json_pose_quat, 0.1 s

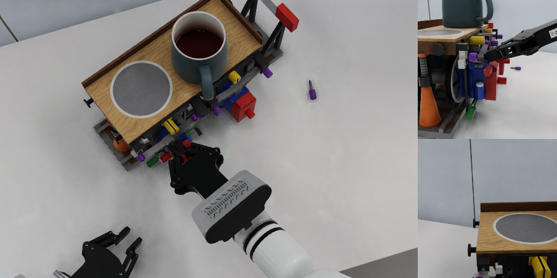R 404 -10 116, 85 35 -40, 38 -92 0, 7. L 302 101 42, 52 -79 -33, -84 -54 -1, 20. Camera 166 10 922, 28 -9 -96, -29 -96 0
{"right": {"position": [0.404, -0.010, 0.116], "rotation": [0.104, -0.821, -0.164, -0.536], "gripper": 0.007}, "left": {"position": [0.302, 0.101, 0.042], "rotation": [0.274, 0.715, -0.391, 0.511], "gripper": 0.020}}

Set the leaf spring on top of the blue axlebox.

{"right": {"position": [0.406, -0.008, 0.119], "rotation": [0.105, -0.837, -0.163, -0.513], "gripper": 0.000}, "left": {"position": [0.302, 0.101, 0.043]}}
